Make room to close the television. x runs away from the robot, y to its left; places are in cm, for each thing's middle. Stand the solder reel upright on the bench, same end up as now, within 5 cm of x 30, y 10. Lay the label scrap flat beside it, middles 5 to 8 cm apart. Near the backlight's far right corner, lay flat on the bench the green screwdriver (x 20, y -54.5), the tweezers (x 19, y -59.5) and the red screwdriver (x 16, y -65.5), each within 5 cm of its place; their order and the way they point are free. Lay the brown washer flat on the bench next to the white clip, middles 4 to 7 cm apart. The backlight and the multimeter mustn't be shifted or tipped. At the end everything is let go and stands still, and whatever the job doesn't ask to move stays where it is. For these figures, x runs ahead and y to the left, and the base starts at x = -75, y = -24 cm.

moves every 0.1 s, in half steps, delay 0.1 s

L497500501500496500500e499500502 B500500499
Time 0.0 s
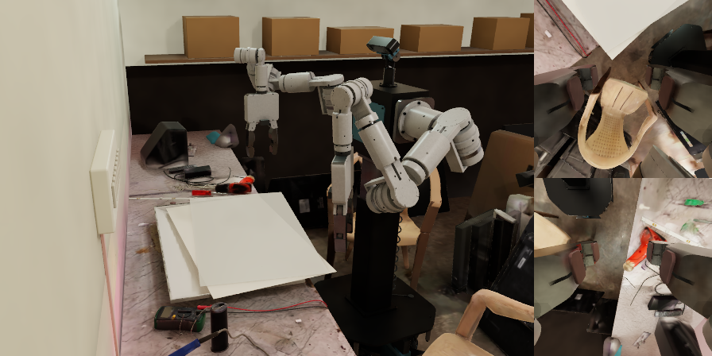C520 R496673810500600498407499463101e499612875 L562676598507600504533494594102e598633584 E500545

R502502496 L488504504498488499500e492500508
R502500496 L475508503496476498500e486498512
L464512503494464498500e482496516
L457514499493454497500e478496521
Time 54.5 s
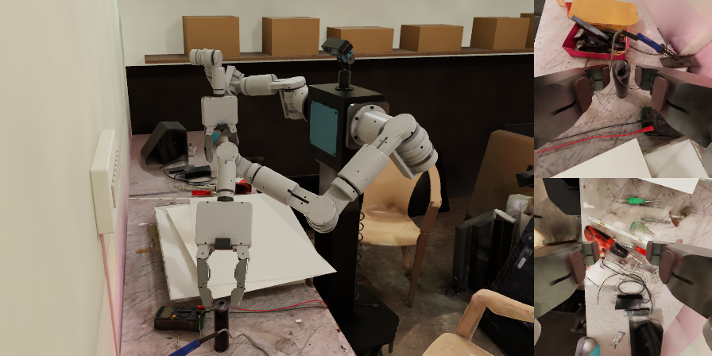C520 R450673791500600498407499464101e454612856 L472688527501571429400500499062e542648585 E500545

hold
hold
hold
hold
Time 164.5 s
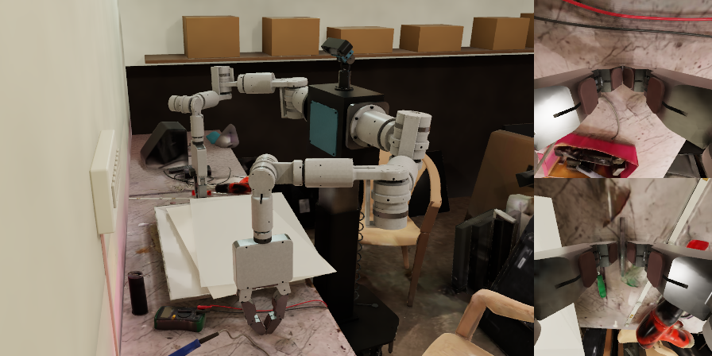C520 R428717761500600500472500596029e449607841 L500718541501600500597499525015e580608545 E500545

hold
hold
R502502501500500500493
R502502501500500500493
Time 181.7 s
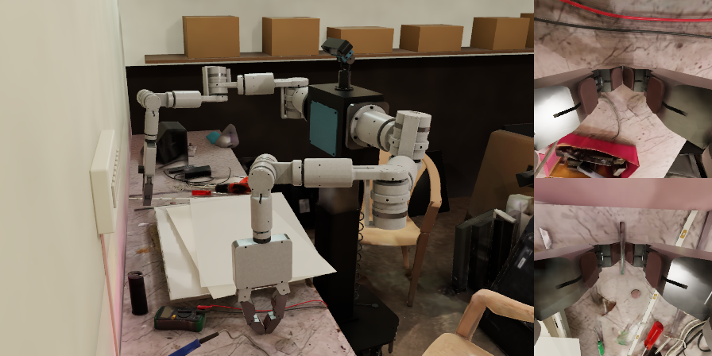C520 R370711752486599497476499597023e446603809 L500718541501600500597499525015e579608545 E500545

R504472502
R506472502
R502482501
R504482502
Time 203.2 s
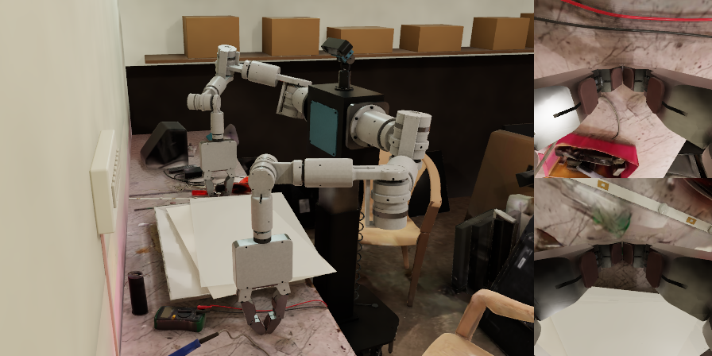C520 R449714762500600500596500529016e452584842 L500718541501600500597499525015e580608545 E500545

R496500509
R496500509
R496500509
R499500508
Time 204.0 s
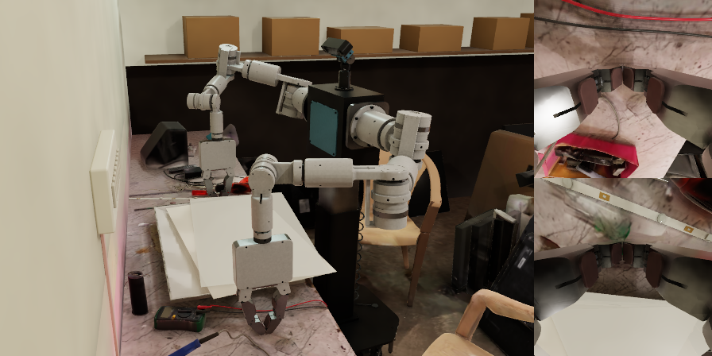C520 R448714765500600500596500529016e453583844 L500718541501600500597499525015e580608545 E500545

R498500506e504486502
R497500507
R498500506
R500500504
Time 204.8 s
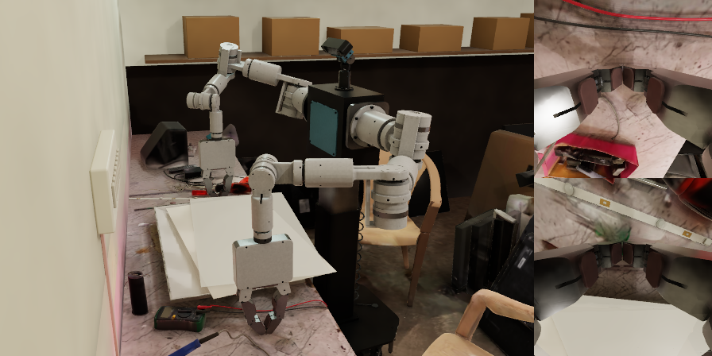C520 R447714767500600500596500529016e454581845 L500718540501600500597499525015e580608545 E500545

hold
hold
Re503490497
Re503490497
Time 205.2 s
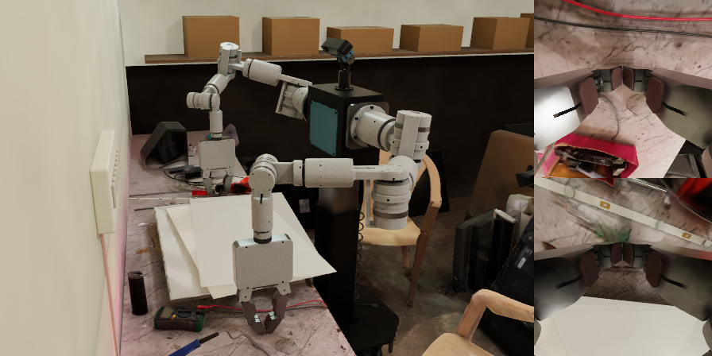C520 R447714767500600500596501529016e454581846 L500718540501600500597499525015e580608545 E500545

hold
hold
hold
R500494500500500500524
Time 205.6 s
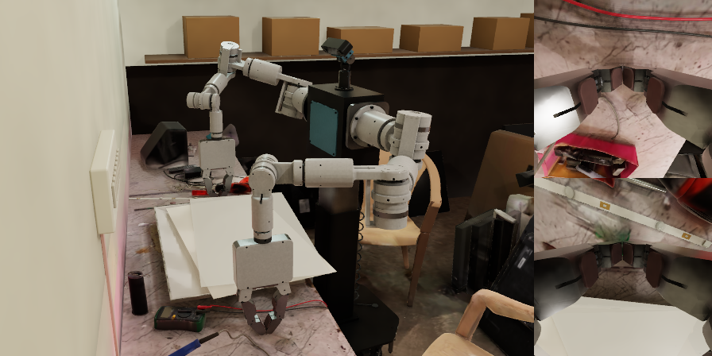C520 R447714768500600500596501529016e454580846 L500718540501600500597499525015e580608545 E500545

R500488500500500500524
R498478499500500500510
R500474500
R499472497
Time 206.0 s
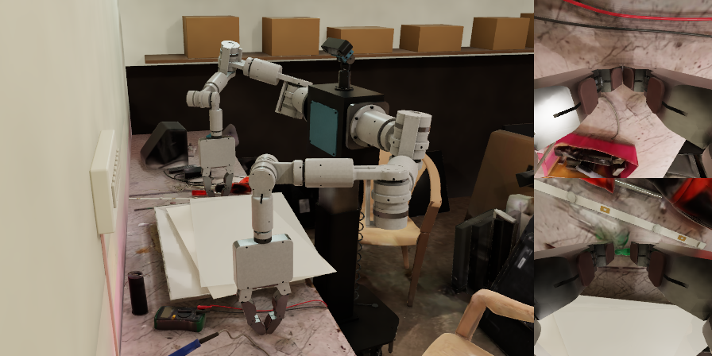C520 R447712769500600501596500529039e455579846 L500718540501600500597499525015e580608545 E500545

R499470497
R498470499499500502508
R498472499
R498472499
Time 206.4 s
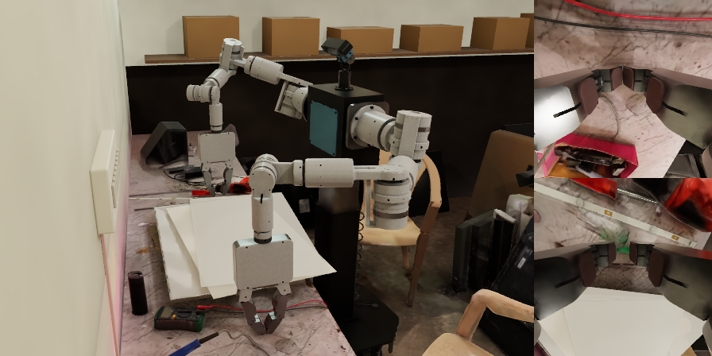C520 R447706769499600500596501529036e456576847 L500718540501600500597499525015e580608545 E500545

R499472497500500500505
R499478497
R498490499500500500505
hold
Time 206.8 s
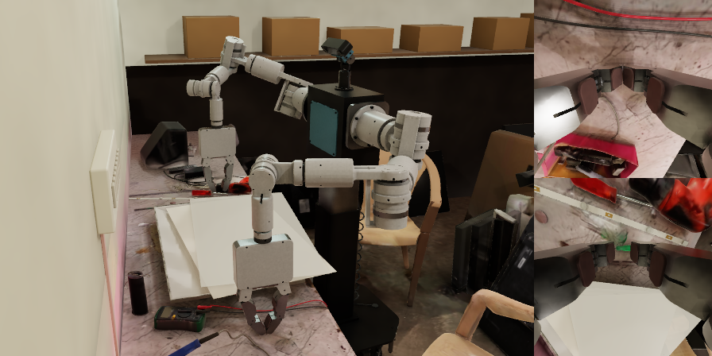C520 R447702769499600501596500530039e457574847 L500718540501600500597499525015e580608545 E500545

hold
R501500498498500499507
hold
Re503490497
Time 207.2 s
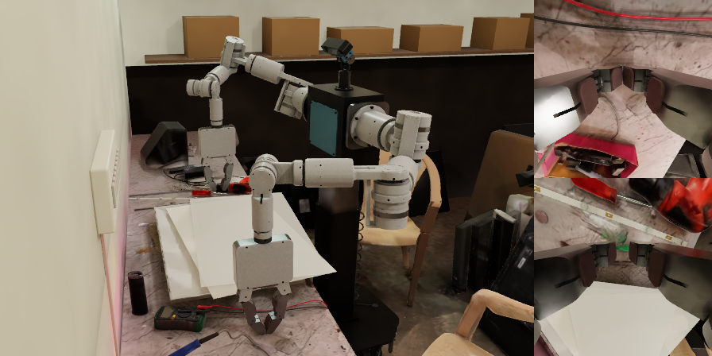C520 R447701769500600501595500530037e457574847 L500718540501600500597499525015e580608545 E500545

Re502490494
hold
R500500500500500500506
hold
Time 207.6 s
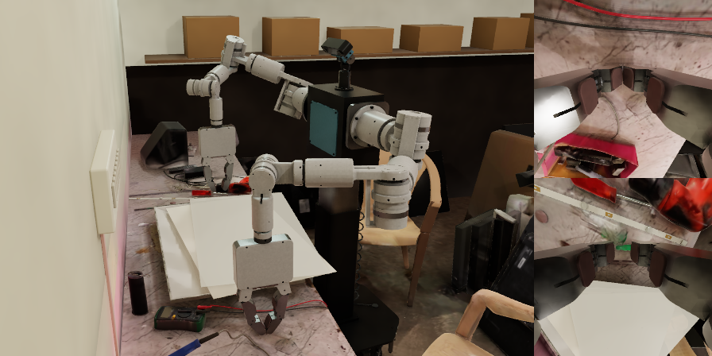C520 R448701769500600500596500530039e458573848 L500718540501600500597499525015e580608545 E500545

hold
R500500500500500500507
hold
hold
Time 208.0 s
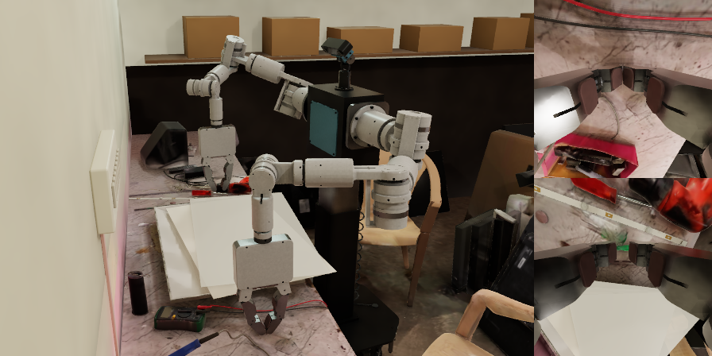C520 R447701769500600500596500530037e458573848 L500718540501600500597499525015e580608545 E500545

hold
hold
R500500500500500500508
Re499500497
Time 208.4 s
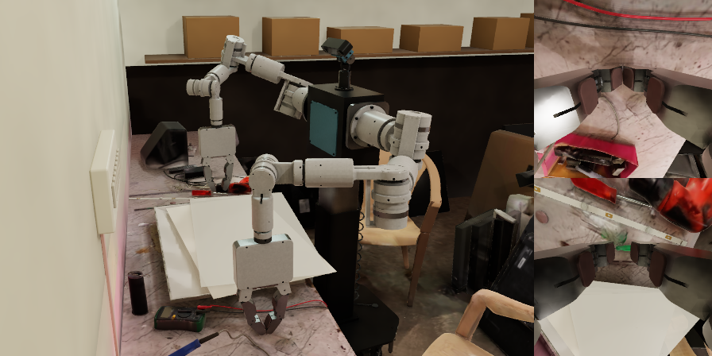C520 R447701769500600500596500530038e458573847 L500718540501600500597499525015e580608545 E500545

R501500498500492500500e498502499
R501500498500484500505e496506498
R503500497500480500500e496510498
R504500495500474500505e494512498
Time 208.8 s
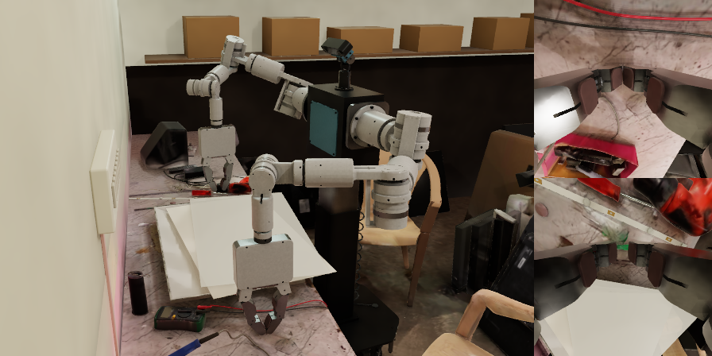C520 R447701768500600500593500537036e457574847 L500718540501600500597499525015e580608545 E500545

R504500495501466498500e494514498
R504500495501462498500e492518499
R502500494500460500509e493520501
R502500494498456499500e495520502
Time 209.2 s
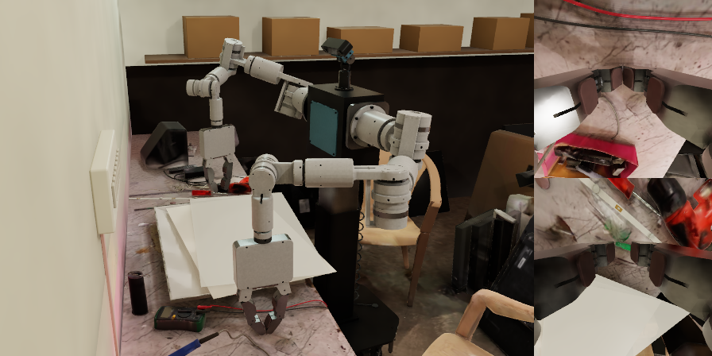C520 R448701767500600501579500561038e456577847 L500718540501600500597499525015e580608545 E500545

R502500494498454499500e495520502
R502500496500452500505e494522500
R502500496500450500500e492524499
R500498496500450500507e493524501
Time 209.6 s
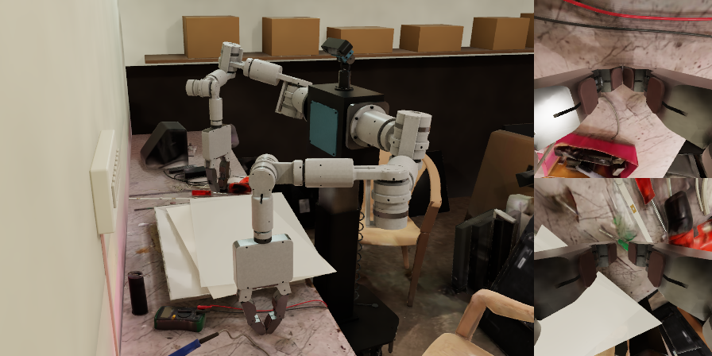C520 R448701766500600500552500585037e454581847 L500718540501600500597499525015e580608545 E500545

R499498497500450500500e493524501
R499500497498450499500e495524502
R498500499498452499507e495524502
R496498498500454500500e494522500
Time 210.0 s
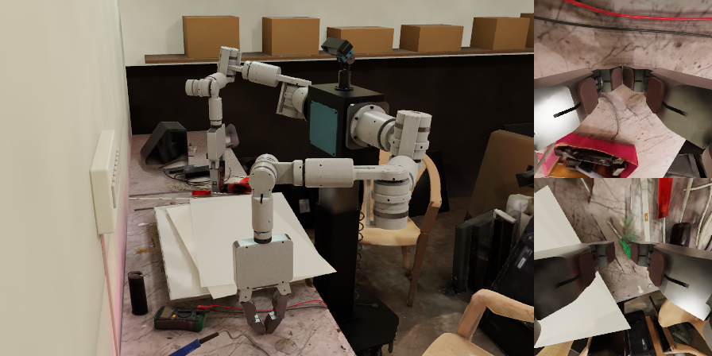C520 R447700766500600500515500599037e453586847 L500718540501600500597499525015e580608545 E500545

R496498498500458500505e494520498
R496498498500462500500e496518500
R496500500500466500500e497516501
R497500501500468500507e497516501
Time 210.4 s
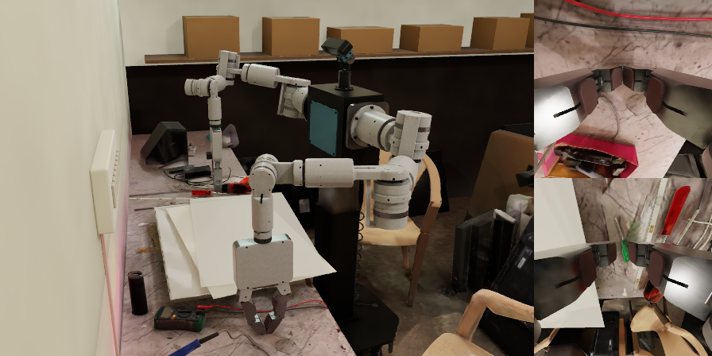C520 R447700766500600500486500599034e452590847 L500718540501600500597499525015e580608545 E500545

R497500501500474500500e498514504
R497498501500480500500e499510502
R497498501500486500505e499506502
R498500499500492500500e501504503
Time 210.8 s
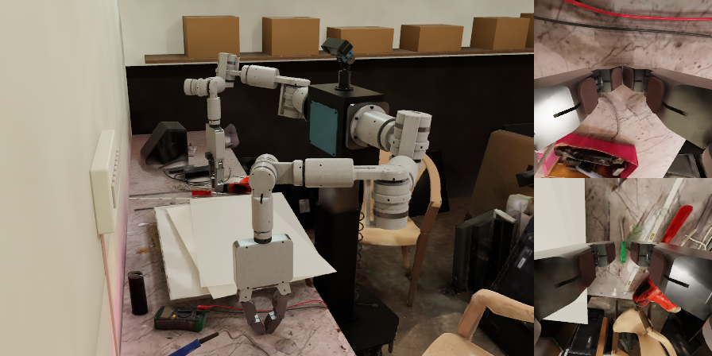C520 R446700766500600500465500594035e452593847 L500718540501600500597499525015e580608545 E500545

R500500500500496500507e501502503
hold
hold
R500500500500500500508
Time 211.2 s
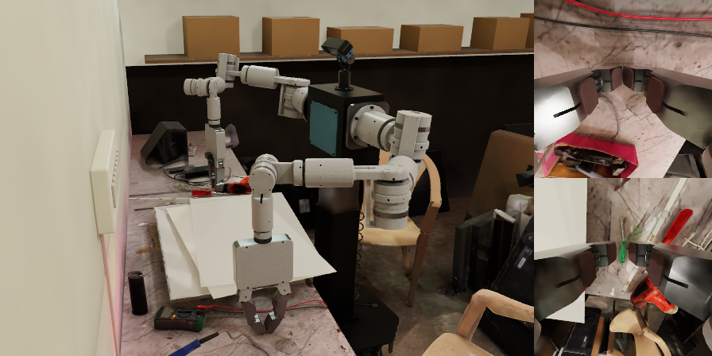C520 R446700766500600500462500593037e452593847 L500718540501600500597499525015e580608545 E500545

hold
hold
hold
hold
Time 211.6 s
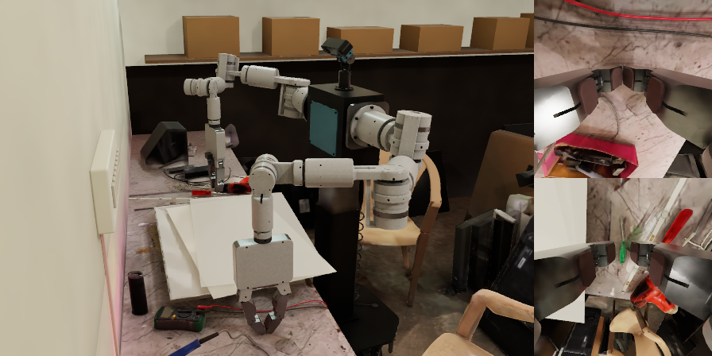C520 R446700766500600500462500593036e452593847 L500718540501600500597499525015e580608545 E500545

R500500500500500500506
hold
hold
R498500499500500500508
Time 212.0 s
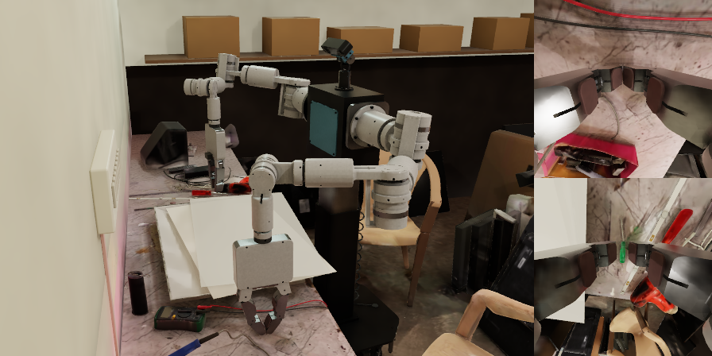C520 R446700766500600500462500593037e452593847 L500718540501600500597499525015e580608545 E500545

hold
hold
hold
hold
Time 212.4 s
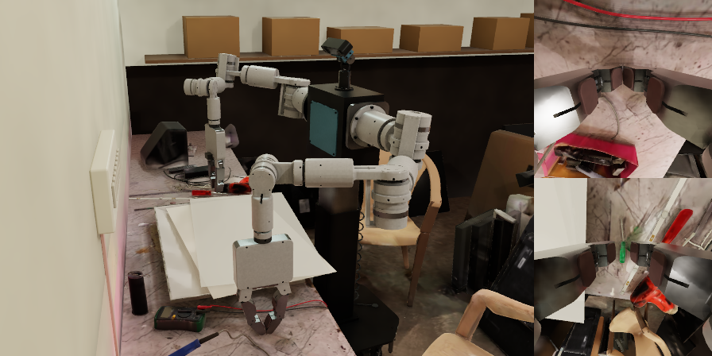C520 R446700766500600500462500593036e452593847 L500718540501600500597499525015e580608545 E500545

R500500500500500500508
hold
hold
R500500500500500500506
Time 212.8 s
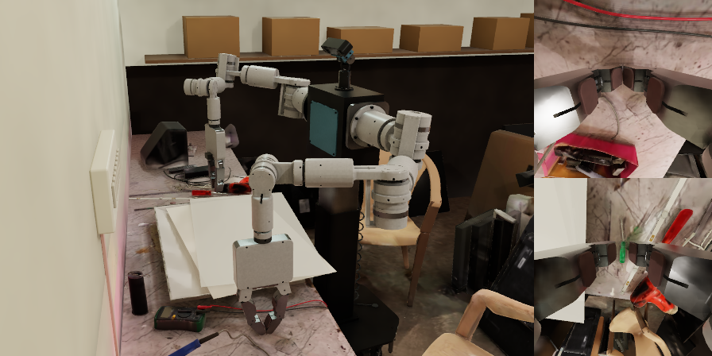C520 R446700766500600500462500593038e452593847 L500718540501600500597499525015e580608545 E500545

hold
hold
hold
hold
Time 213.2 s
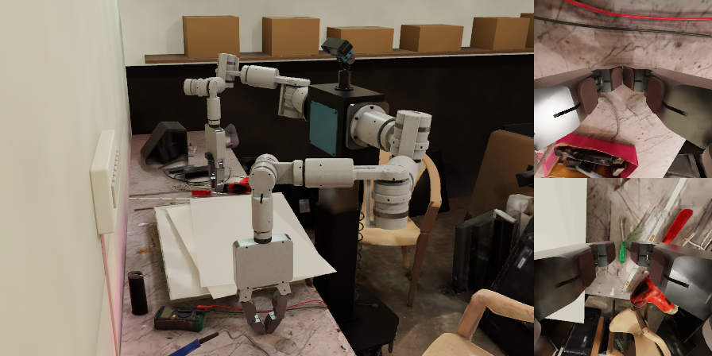C520 R446700766500600500462500593040e452593847 L500718540501600500597499525015e580608545 E500545

R500500500500500500506
hold
hold
R500500500500500500508
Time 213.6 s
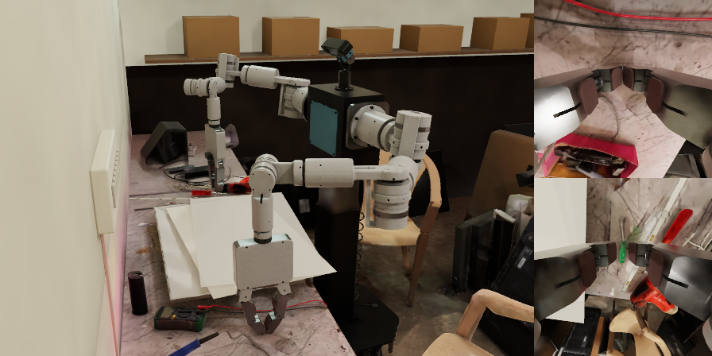C520 R446700766500600500462500593037e452593847 L500718540501600500597499525015e580608545 E500545

hold
hold
hold
hold
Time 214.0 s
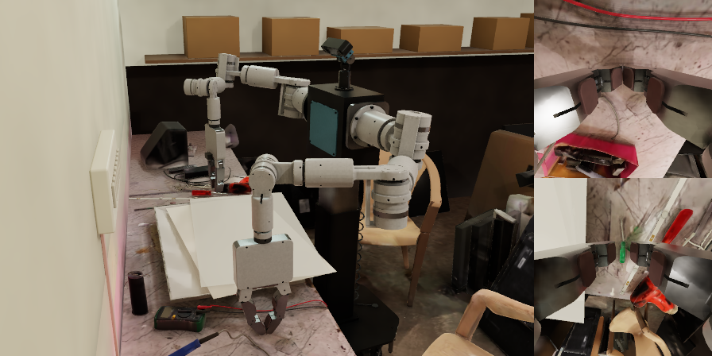C520 R446700766500600500462500593035e452593847 L500718540501600500597499525015e580608545 E500545

R500500500500500500508
hold
hold
R500500500500500500505
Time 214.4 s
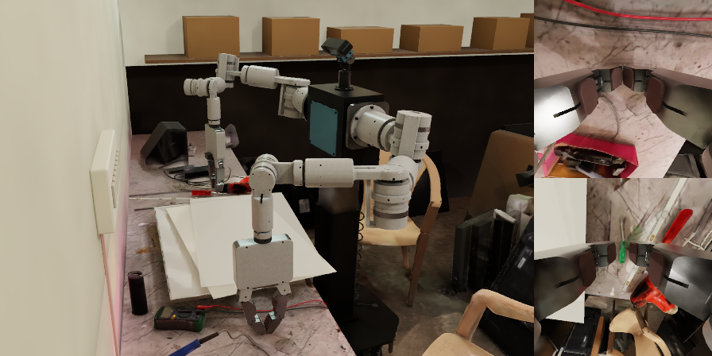C520 R446700766500600500462500593038e452593847 L500718540501600500597499525015e580608545 E500545

hold
hold
hold
hold
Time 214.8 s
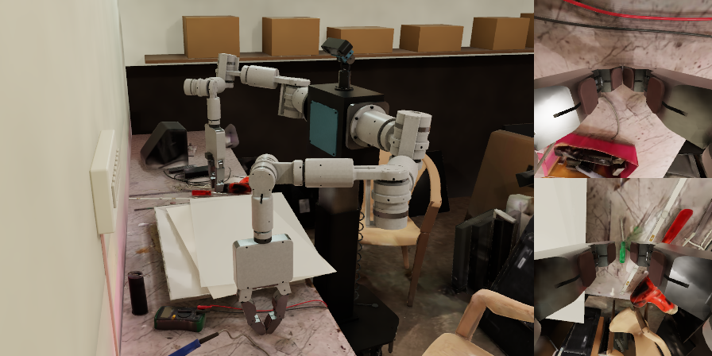C520 R446700766500600500462500593035e452593847 L500718540501600500597499525015e580608545 E500545

R500500500500500500508
hold
R500498500
R500498500500500500506
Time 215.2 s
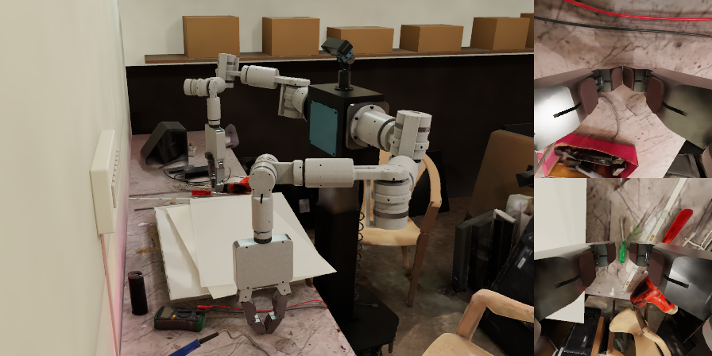C520 R446700766500600500462500593039e452594847 L500718540501600500597499525015e580608545 E500545

hold
hold
hold
hold
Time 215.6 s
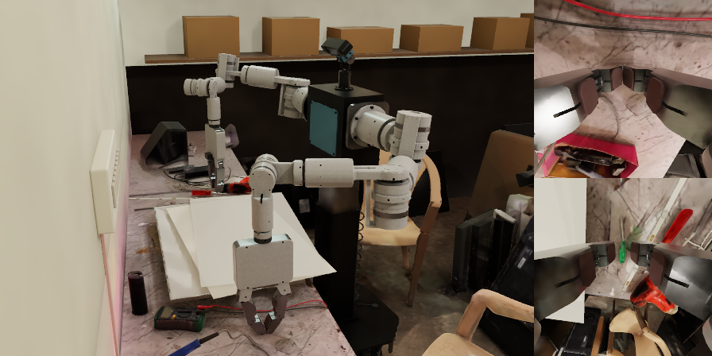C520 R446700766500600500462500593037e452594847 L500718540501600500597499525015e580608545 E500545

R500500500500500500506
hold
hold
R500500500500500500508
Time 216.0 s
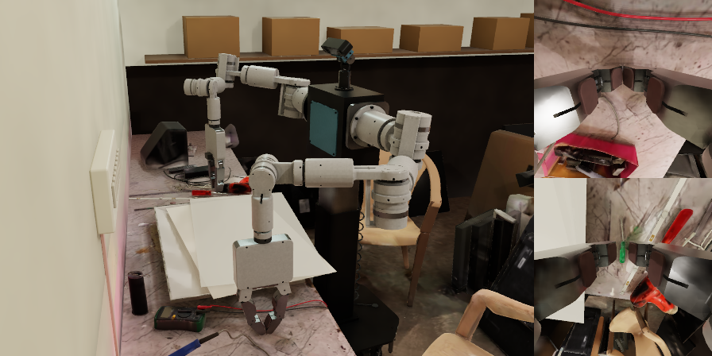C520 R446700766500600500462500593037e452594847 L500718540501600500597499525015e580608545 E500545

hold
hold
hold
hold
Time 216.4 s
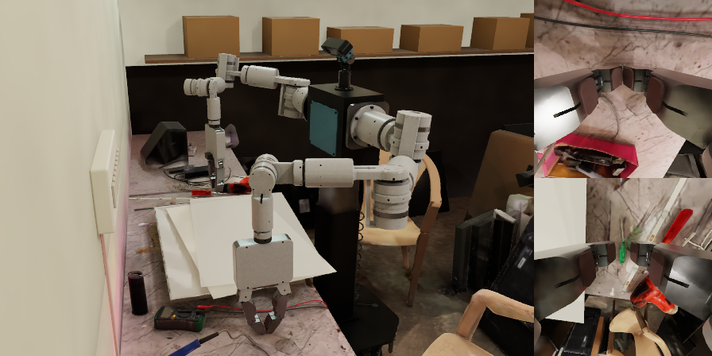C520 R446700766500600500462500593039e452594847 L500718540501600500597499525015e580608545 E500545

R500500500500500500508
hold
hold
R500500500500500500506
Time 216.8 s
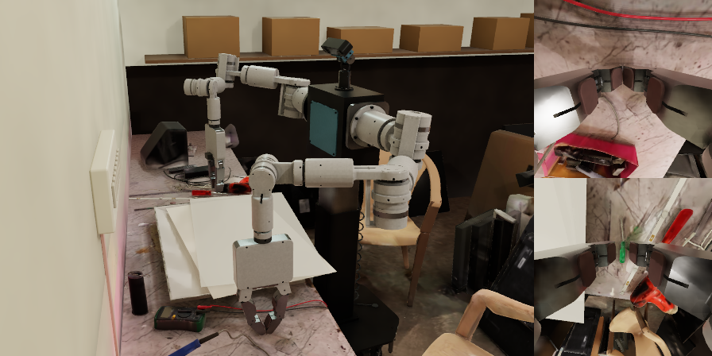C520 R446700766500600500462500593038e452594847 L500718540501600500597499525015e580608545 E500545

hold
R499500502500500500505
hold
hold
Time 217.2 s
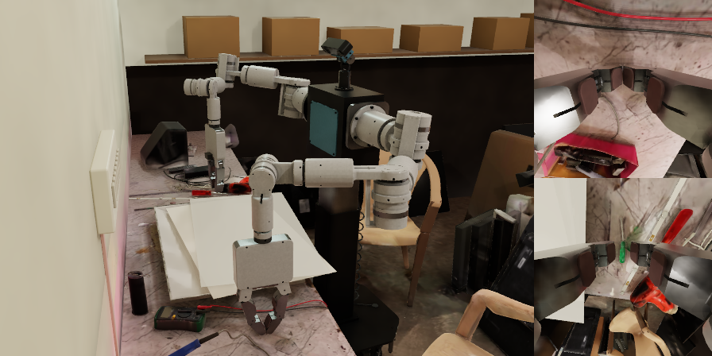C520 R446700766500600500462500593037e452594847 L500718540501600500597499525015e580608545 E500545

R500500500500500500506
hold
hold
R500500500500500500507
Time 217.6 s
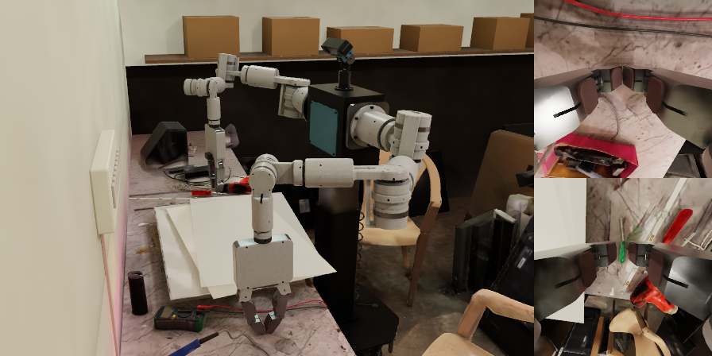C520 R446700766500600500462500593037e452594847 L500718540501600500597499525015e580608545 E500545

hold
hold
hold
hold
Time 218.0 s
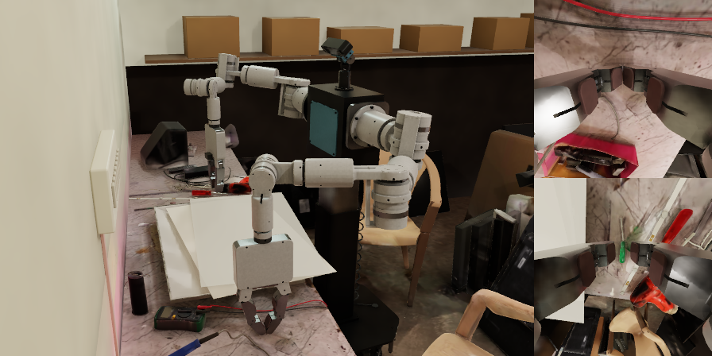C520 R446700766500600500462500593036e452594847 L500718540501600500597499525015e580608545 E500545

R500500500500500500507
hold
hold
R500500500500500500505
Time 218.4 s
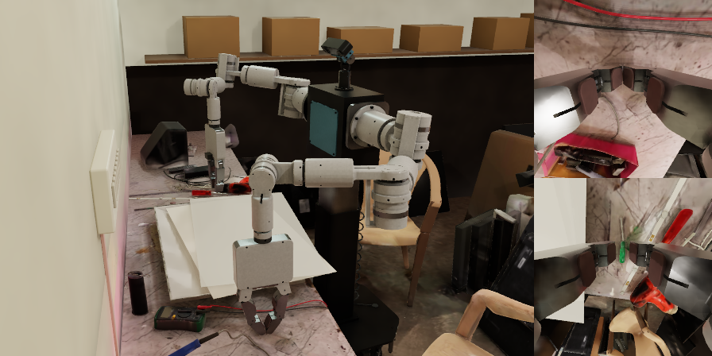C520 R446700766500600500462500593039e452594847 L500718540501600500597499525015e580608545 E500545

hold
R500500500500500500505
hold
hold
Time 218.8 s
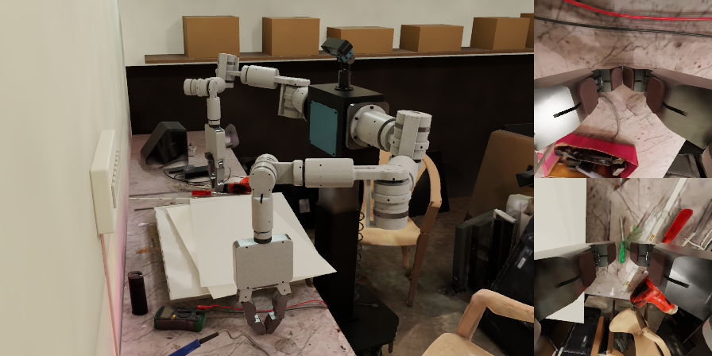C520 R446700766500600500462500593037e452594847 L500718540501600500597499525015e580608545 E500545

R500500500500500500507
hold
R504510502500502500500
R507522503
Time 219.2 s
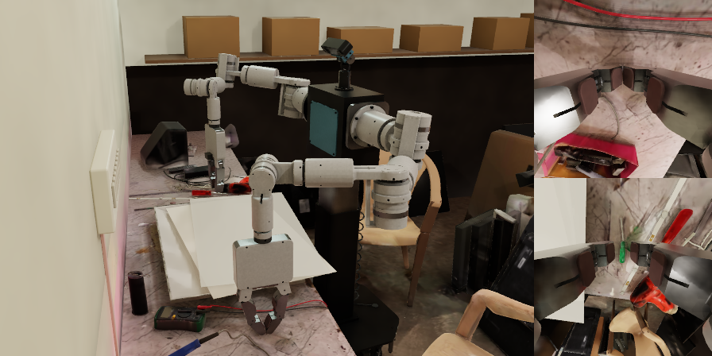C520 R446700766500600500462500593040e452594847 L500718540501600500597499525015e580608545 E500545

R511526505500502500500
R509526504500504500507
R506516502
R506514502
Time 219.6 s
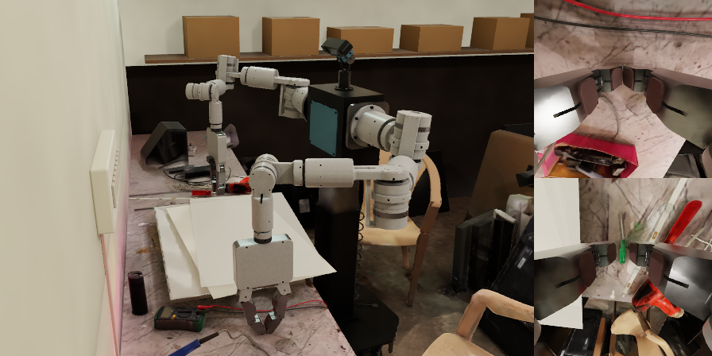C520 R447704767499600500464500593036e452595848 L500718540501600500597499525015e580608545 E500545

R506518502500502500506
R505520504
R506520502500500500505
R506516502e502494501
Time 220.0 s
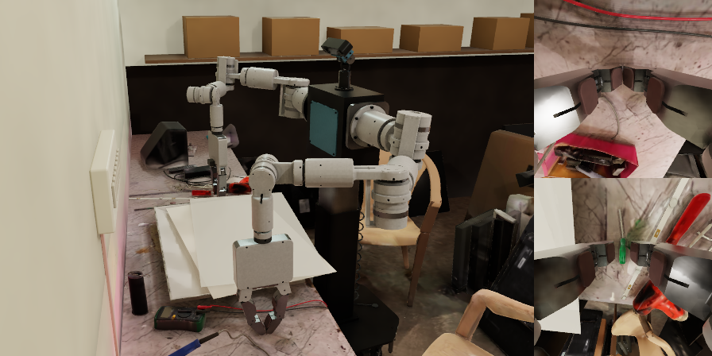C520 R448708767499600500465500594040e452597849 L500718540501600500597499525015e580608545 E500545

R504510502e502490501
R499510502500502500508
R500512500
R500510500
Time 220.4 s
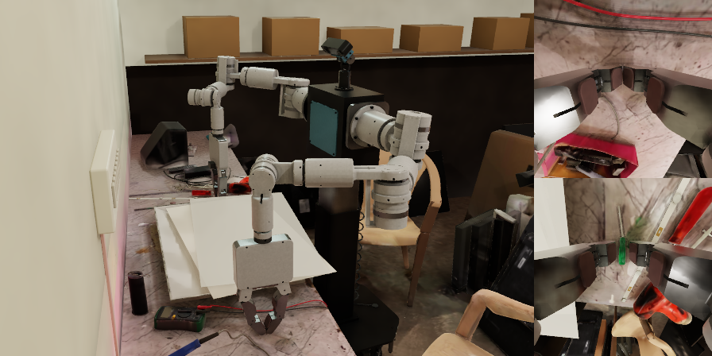C520 R449711768499600500466500594037e452596849 L500718540501600500597499525015e580608545 E500545

R502510501500500500505
R502510501
R500510500500500500506
R500508500
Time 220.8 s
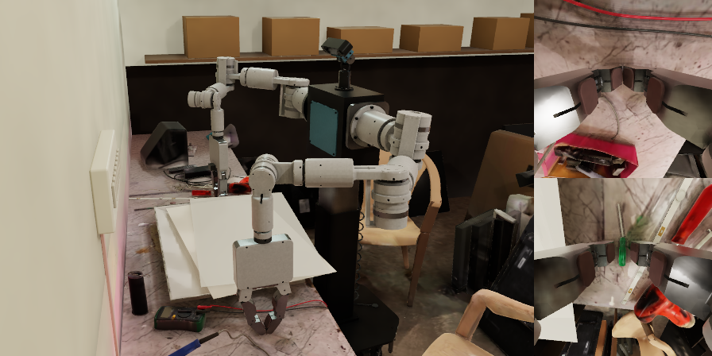C520 R449713767499600500466500594039e452597849 L500718540501600500597499525015e580608545 E500545

R502504501e500488496
R500504500500500500506e500488496
R497504501
R500506500
